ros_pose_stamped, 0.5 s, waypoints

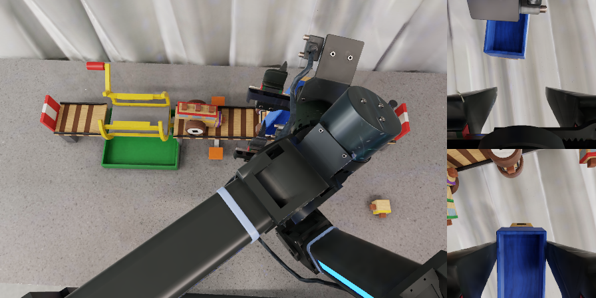R 406 -101 235, 96 -4 -28, 11 97 23, 52. L 415 -120 421, 91 -11 -41, 18 98 13, 67. Camera 150 3 845, 33 1 -94, -1 -100 -1
right_pose: {position: {x: 0.4059, y: -0.1007, z: 0.2347}, orientation: {x: 0.113, y: 0.793, z: 0.062, w: 0.596}}
right_gripper: {position: 0.0519}
left_pose: {position: {x: 0.4148, y: -0.1200, z: 0.4213}, orientation: {x: 0.111, y: 0.832, z: 0.007, w: 0.544}}
left_gripper: {position: 0.0666}

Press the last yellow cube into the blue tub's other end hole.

right_pose: {position: {x: 0.4154, y: -0.0913, z: 0.2268}, orientation: {x: 0.118, y: 0.791, z: 0.061, w: 0.597}}
right_gripper: {position: 0.0113}
left_pose: {position: {x: 0.3889, y: -0.1244, z: 0.3863}, orientation: {x: 0.109, y: 0.858, z: 0.060, w: 0.499}}
left_gripper: {position: 0.0679}
